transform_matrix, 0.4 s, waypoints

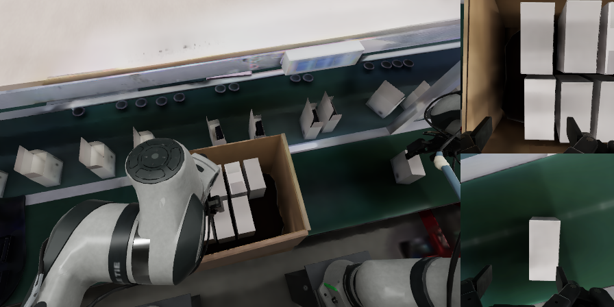R 323 -676 143, -1 1 -100, -30 -95 0, 81. L 258 108 259, 0 0 -100, 0 -100 0, 89. Camera 127 42 852, 44 -9 -89, -21 -98 0
right matrix: 0.954 -0.299 -0.007 0.323 -0.299 -0.954 0.006 -0.676 -0.009 -0.003 -1.000 0.143; gripper: 0.081
left matrix: 1.000 -0.001 0.002 0.258 -0.001 -1.000 0.005 0.108 0.002 -0.005 -1.000 0.259; gripper: 0.089

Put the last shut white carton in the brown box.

right matrix: 0.957 -0.291 0.001 0.324 -0.291 -0.957 0.002 -0.702 0.000 -0.002 -1.000 0.095; gripper: 0.080
left matrix: 1.000 -0.002 0.001 0.258 -0.002 -1.000 0.006 0.108 0.001 -0.006 -1.000 0.258
